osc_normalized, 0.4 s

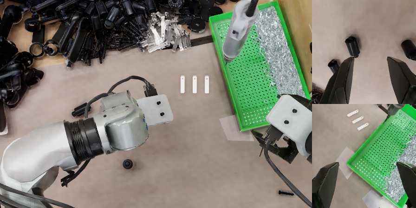R 296 -138 119, 47 53 -70, 82 -56 12, 69. L 268 129 60, 0 12 -99, -93 -35 -4, 41. Camera 142 8 852, 22 7 -97, 6 -100 -6

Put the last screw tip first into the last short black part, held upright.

[-0.243, -0.108, -0.102, -0.339, 0.194, 0.216, -0.71, -0.106, -0.083, 0.017, 0.140, 0.051, -0.166, -0.04]
